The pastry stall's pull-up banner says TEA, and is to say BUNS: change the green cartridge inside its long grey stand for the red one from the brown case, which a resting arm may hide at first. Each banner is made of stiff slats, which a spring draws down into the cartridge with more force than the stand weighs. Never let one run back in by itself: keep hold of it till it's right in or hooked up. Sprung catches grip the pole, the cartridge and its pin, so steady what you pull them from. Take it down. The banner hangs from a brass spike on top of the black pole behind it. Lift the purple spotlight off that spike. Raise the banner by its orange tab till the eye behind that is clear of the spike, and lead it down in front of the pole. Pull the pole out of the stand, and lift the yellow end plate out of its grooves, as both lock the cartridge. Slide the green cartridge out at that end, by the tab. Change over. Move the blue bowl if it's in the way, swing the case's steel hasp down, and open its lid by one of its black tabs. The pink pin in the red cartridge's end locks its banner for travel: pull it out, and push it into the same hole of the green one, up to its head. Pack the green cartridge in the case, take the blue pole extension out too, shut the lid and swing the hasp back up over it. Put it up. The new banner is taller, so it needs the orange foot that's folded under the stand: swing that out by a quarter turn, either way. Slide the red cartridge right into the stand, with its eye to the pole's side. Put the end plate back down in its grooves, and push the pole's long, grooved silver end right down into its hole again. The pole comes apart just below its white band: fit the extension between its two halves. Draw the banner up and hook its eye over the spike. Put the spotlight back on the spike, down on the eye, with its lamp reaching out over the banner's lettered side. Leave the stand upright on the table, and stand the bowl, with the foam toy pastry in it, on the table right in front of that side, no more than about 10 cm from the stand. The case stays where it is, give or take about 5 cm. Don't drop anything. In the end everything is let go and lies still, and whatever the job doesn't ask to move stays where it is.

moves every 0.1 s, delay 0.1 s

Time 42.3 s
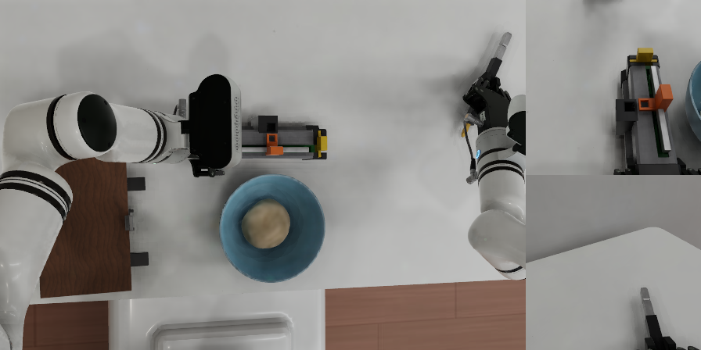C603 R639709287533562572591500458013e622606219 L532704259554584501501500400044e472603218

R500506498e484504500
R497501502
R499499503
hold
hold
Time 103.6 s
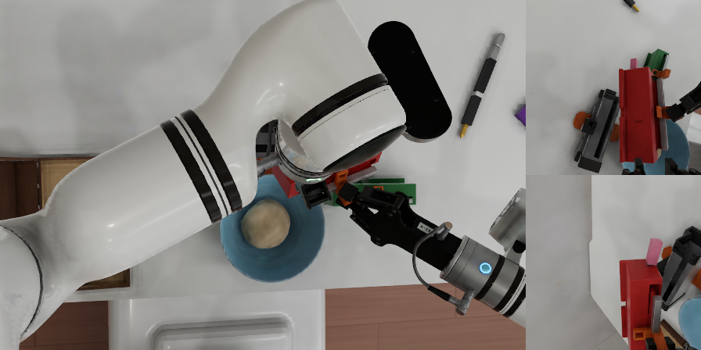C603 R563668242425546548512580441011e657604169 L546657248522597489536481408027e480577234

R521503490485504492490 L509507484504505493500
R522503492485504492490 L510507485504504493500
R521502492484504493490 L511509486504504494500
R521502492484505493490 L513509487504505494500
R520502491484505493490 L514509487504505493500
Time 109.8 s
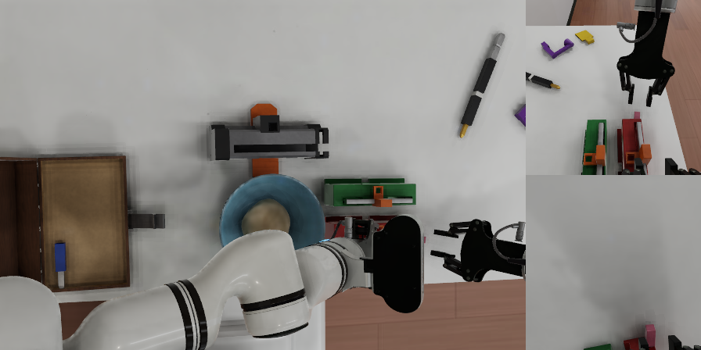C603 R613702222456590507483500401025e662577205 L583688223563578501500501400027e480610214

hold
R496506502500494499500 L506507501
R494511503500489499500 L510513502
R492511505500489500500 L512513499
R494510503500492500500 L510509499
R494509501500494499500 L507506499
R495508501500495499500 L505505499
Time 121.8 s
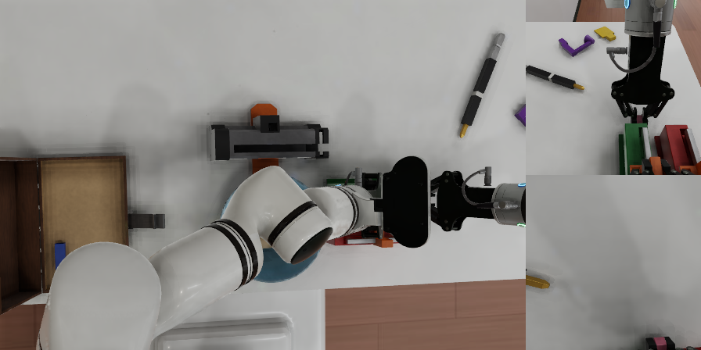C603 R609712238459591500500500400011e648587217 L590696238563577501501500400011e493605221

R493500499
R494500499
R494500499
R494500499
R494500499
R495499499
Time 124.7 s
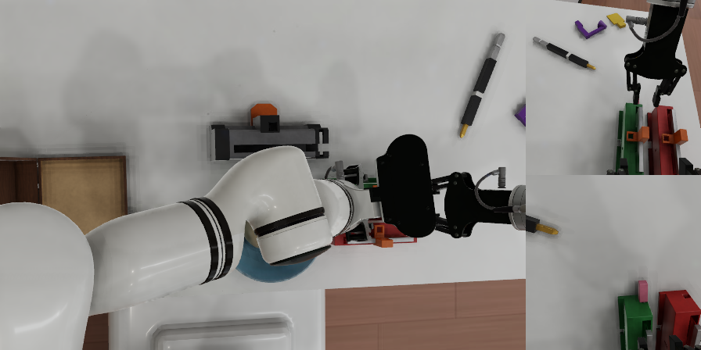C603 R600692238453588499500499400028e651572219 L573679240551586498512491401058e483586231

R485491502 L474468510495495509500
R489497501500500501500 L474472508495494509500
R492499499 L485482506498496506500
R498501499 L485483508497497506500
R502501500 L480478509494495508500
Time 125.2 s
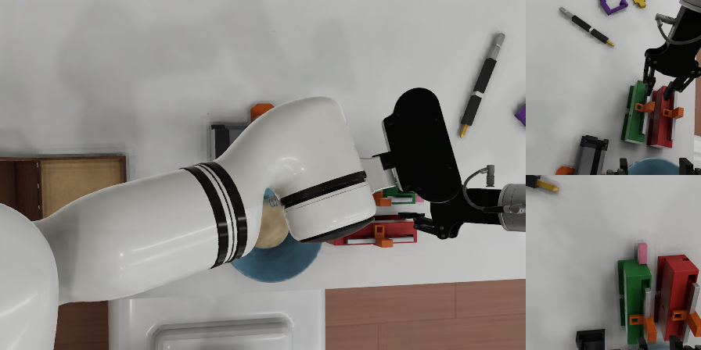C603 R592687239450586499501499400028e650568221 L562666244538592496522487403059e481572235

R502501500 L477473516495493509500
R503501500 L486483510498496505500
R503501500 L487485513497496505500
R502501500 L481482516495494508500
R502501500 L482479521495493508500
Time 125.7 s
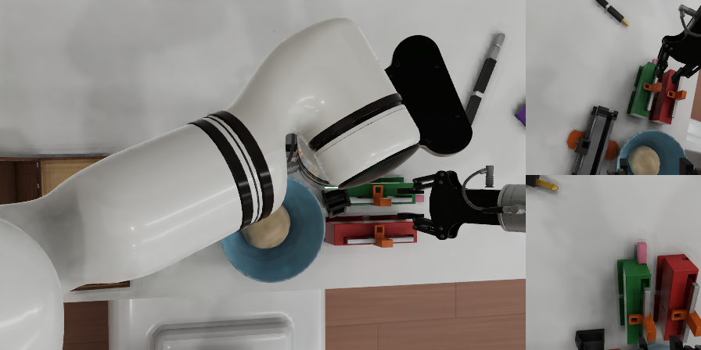C603 R592687238450586499501499400028e650568221 L551656249524596490533482407059e483564236

L488485513497496505500
L491488510497497504500
L491489510497497505500
L493490511498496504500
L494492507498498503500
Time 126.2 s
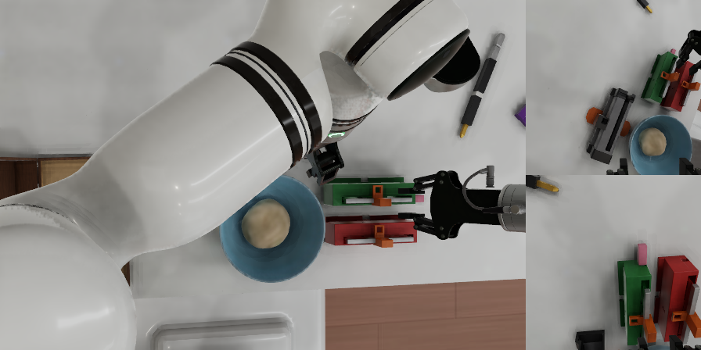C603 R592688238450587499501500400028e650568221 L544649257515598486541481411059e490560237

L494493506498498502500
L497494505498498502500
L498495504
L498495503499499502500
L497495503499499502500
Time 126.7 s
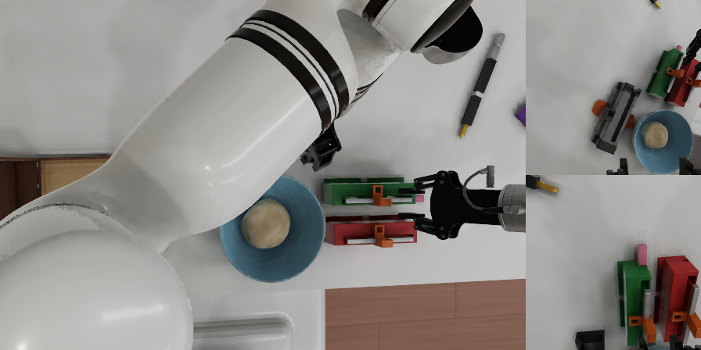C603 R592688238450587499501499400028e650568221 L541646260511598484545480413059e494559237

L498496504499499501500
L499497502
hold
hold
hold
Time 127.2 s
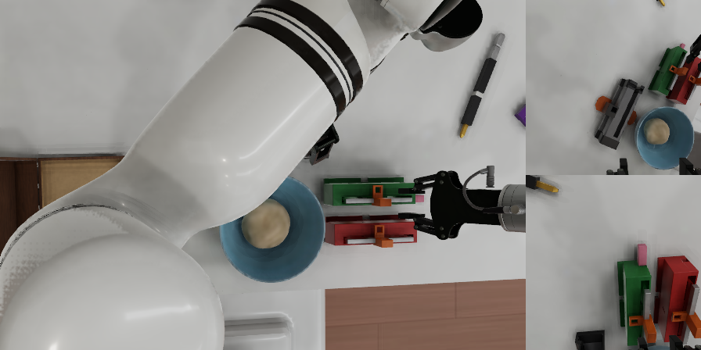C603 R592688238450587499501499400028e650568221 L540645261510598483546480413059e496558237

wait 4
R496508500
R493514500
R490514498500499500500
R492509498
R494507498
R495507498
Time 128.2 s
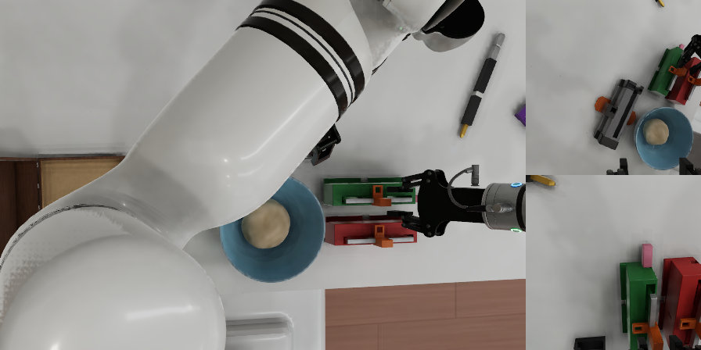C603 R590693239451587500501500400028e648572222 L540645261510598483546480413059e496558237

R494507498
R495504499
R496504499
R495506499
R494507498
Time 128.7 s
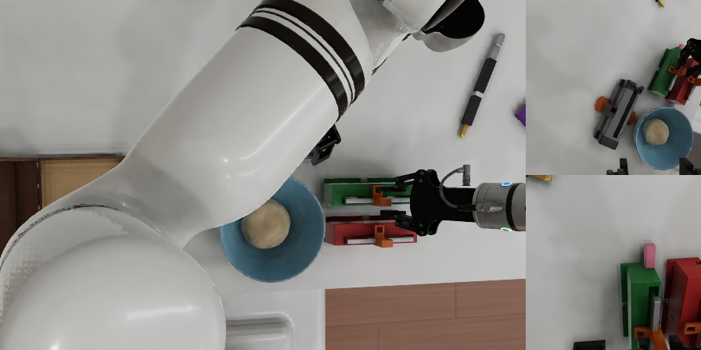C603 R589696239451587500501500400028e647575223 L540645261510598483546480413059e496558237

R495504498
R497501499500499501473
R497500500500499501473
R497500499500500500485
R497499499500500500490
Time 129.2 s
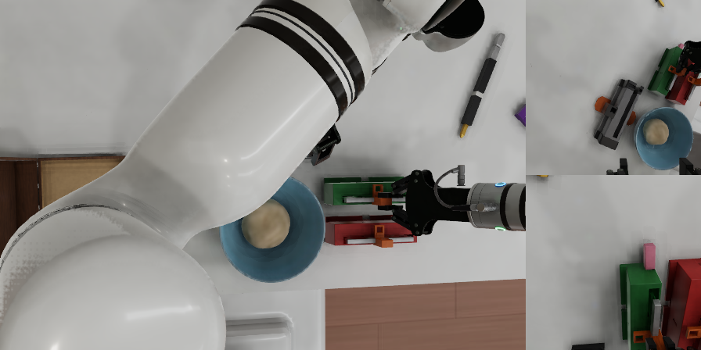C603 R588697239451587500501500400011e646577223 L540645261510598483546480413059e496558237

R497499499500499500490
R498499500500499501490
hold
hold
hold
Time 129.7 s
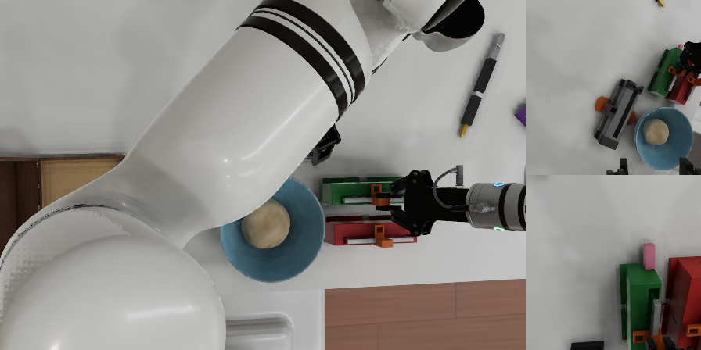C603 R587697239450587499502500400011e646576223 L540645261510598483546480413059e496558237

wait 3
R500485500
R500470500
R502469504
R503469506
R501466504502500499490
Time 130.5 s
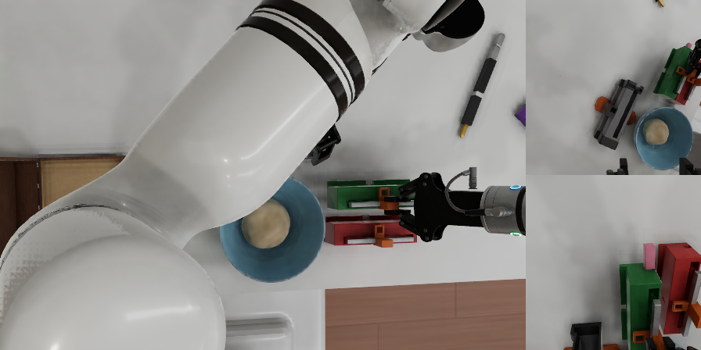C603 R587687238450586498502499400011e648567223 L540645261510598483546480413059e496558237

R501469504
R495474506509498502490
R490476508515496504490
R487485507516496505490
R487494507517496505490
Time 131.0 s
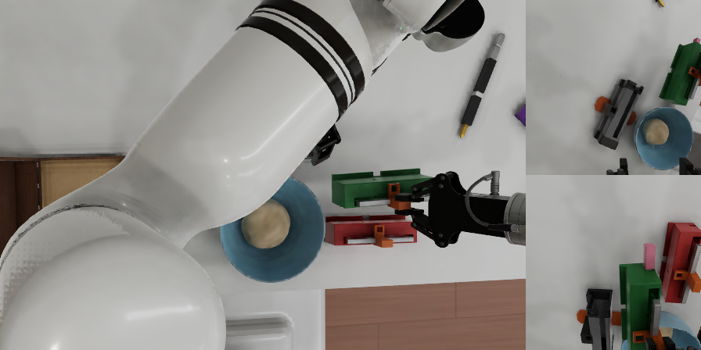C603 R583673240446584509507515401011e652558219 L540645261510598483546480413059e496558237

R486498506517497505490
R485498505517497505490
R484498504517496506490
R484498503516496506490
R485499504516496505490
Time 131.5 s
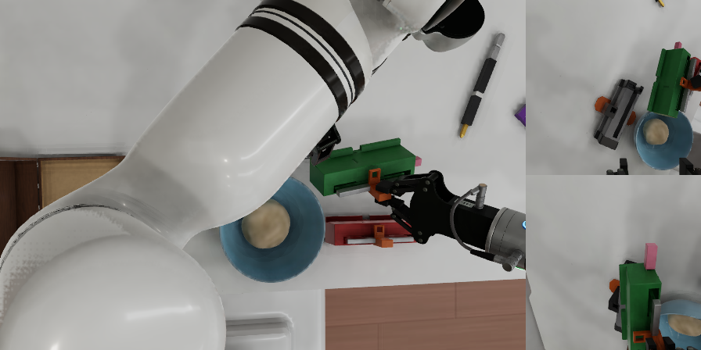C603 R575671244438572530513547413011e661572207 L540645261510598483546480413059e496558237

R484498504517496506490
R485498504517496506490
R485499502516496506490
R483499503516496506490
R483499503516496506490
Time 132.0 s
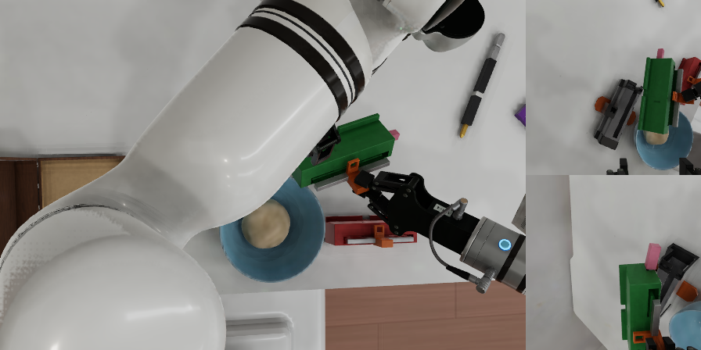C603 R567669247429554544517574435011e662594186 L540645261510598483546480413059e496559237

R483498502515496507490 L501507499
R483498503515496507490 L501513498499499501500
R488498501507499505490 L500511498
R488497502506499506490 L500509499
R489497503511497504490e471519488 L500510499
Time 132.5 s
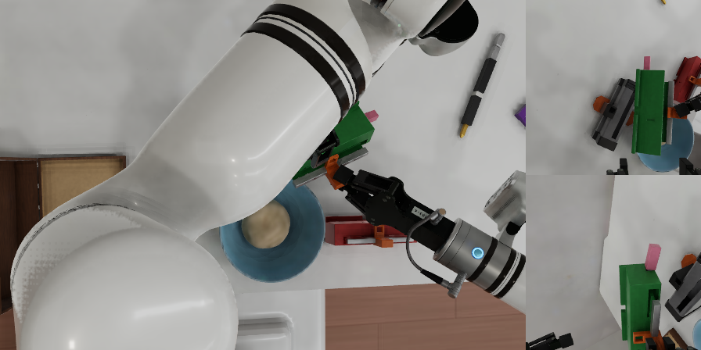C603 R560668249422537550515590458011e648613165 L541648260510598482547479414059e497560237

R488497502509498505490 L499511498
R492497501505498503490 L499507499
R494497502503499503490 L499504500
R493497502506498503490 L499502501
R490496502507498504490 L499502501
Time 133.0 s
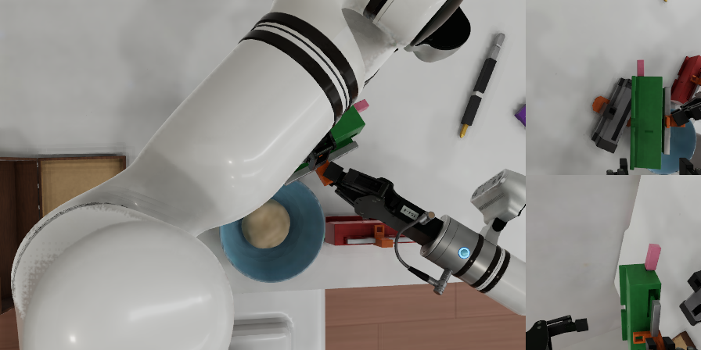C603 R556668250418526551513595472011e638619162 L541651260510598482547479414059e497562237

R490496503507498503490 L499502501
R491496503506498503490
R495497502503498502490
R497497501
R499497500
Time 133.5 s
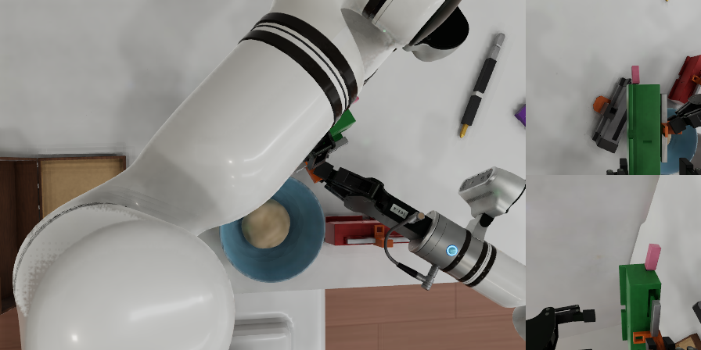C603 R553667250416519551510598481011e633622164 L541651260509598482547480414059e497562237

hold
hold
hold
L500511498
L500519496500500499500
L500520493
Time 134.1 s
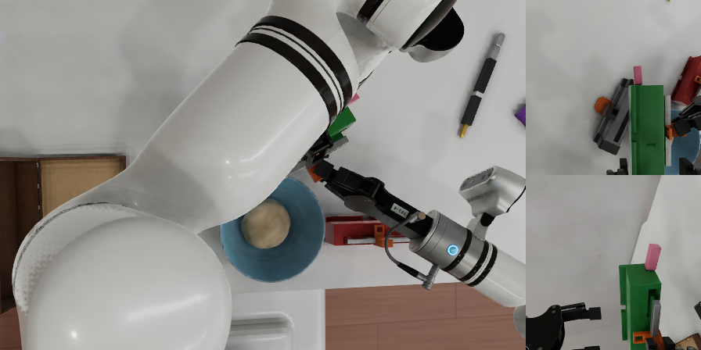C603 R553666251416519551510598481011e633622164 L541654260510598482547480414059e497563237

L500513495
L501511496
L501510497
L501509497499500499500
L501508498
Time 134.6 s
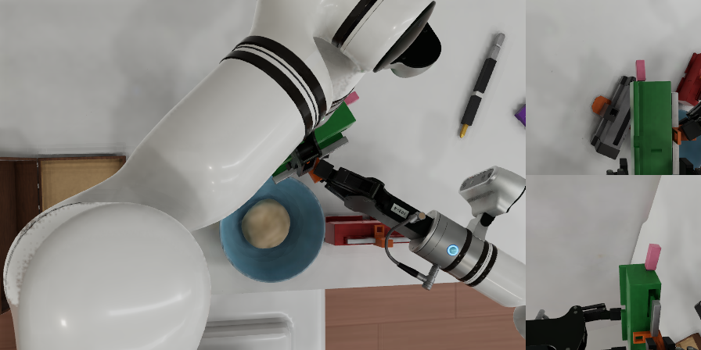C603 R553666250416519551510598481011e633622164 L541661258510598482546479414059e496567237

L501507498
L502507498
L501507498
L501506498
L500503499500499500460
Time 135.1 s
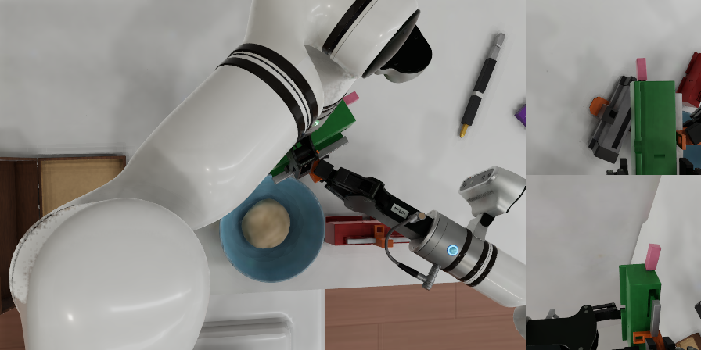C603 R553666250416519551510598481011e633622164 L542664257511598481546478414059e496569237

L501501499500500500460
L500500500500500500460
L500500501500500500460
L500500500500500500460
L499500500500500500460
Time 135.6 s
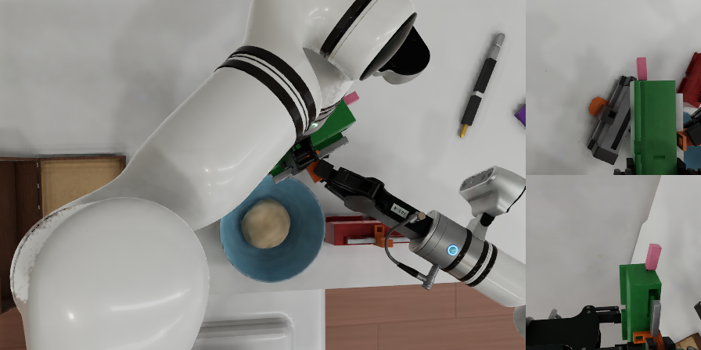C603 R553666250416519551510598481011e633622164 L542665257511598481547478414044e496570237

L499499500
L499500500
L500500500
hold
R500500500500500500516
R500500500500500500516
R500501501500500500513
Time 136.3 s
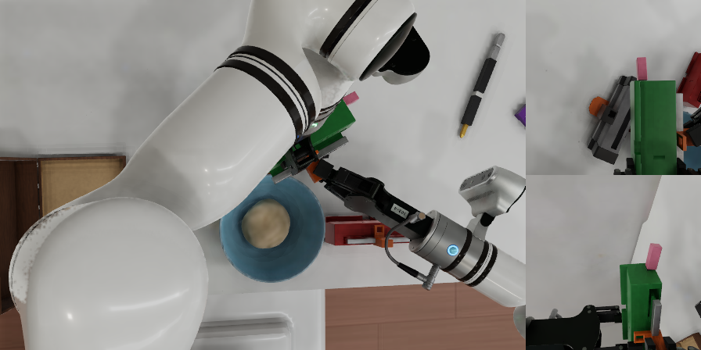C603 R553666250416518550510598481018e633622164 L542665257511598481547478414044e496570237

R501502501
hold
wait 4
R513498493
R526495486
R522498489
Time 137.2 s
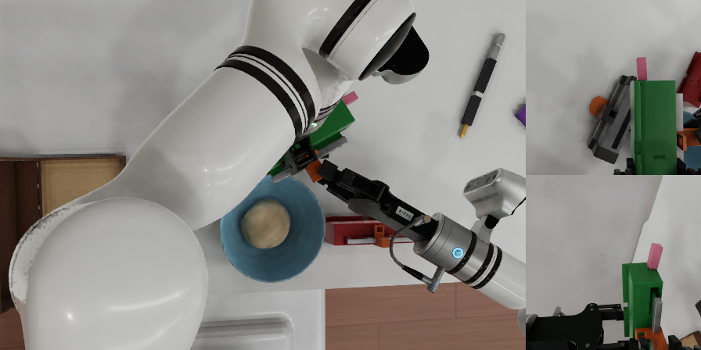C603 R556665249415518550510598482025e635621163 L542665257511598481547478414044e495570237

R518502490493503498500 L493502498501508500490
R520503487487504497500 L486505495502516499490
R522508486485505494500 L481507495502518499490
R520509488484505493500 L480507496503517500490
R518508488483504493500 L481507496503517500490
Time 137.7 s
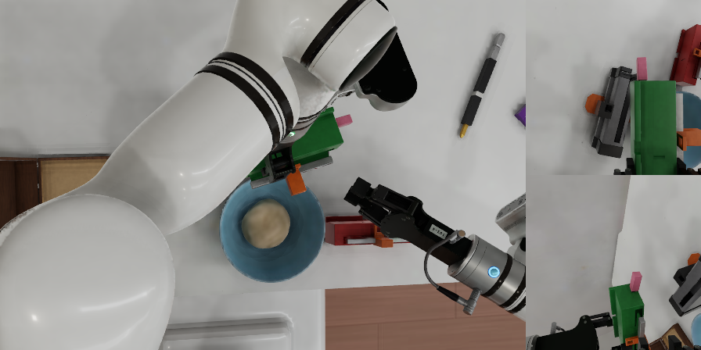C603 R565666243420531551511592462025e644614157 L537667255509598481526480406044e492570237

R519509488483504493500 L481507495502518499490
R518508489484504493500 L481508495502518499490
R519508490484504493500 L481508495502518499490
R519507490485503493500 L481507495502518499490
R519507491485503492500 L480507495503517499490
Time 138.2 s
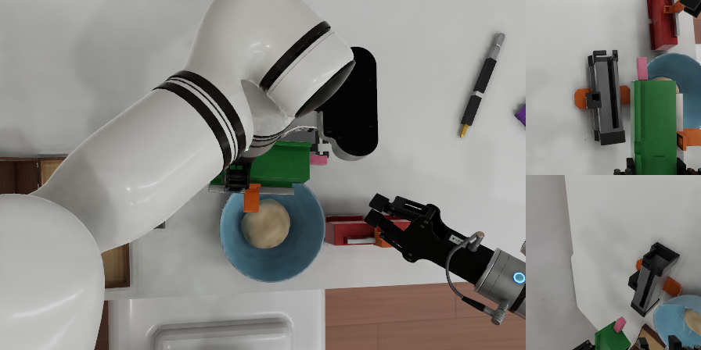C603 R574670237428554544512572432025e661597166 L528670252505598483491483402044e484571236

R519507491484503492500 L481507495503517499490
R520506493485503492500 L481507494502518499490
R520506494485504493500 L481507495502518500490
R519505494485504494500e493464540 L480507495503518500490
R518505493484504494500 L482507495503518499490
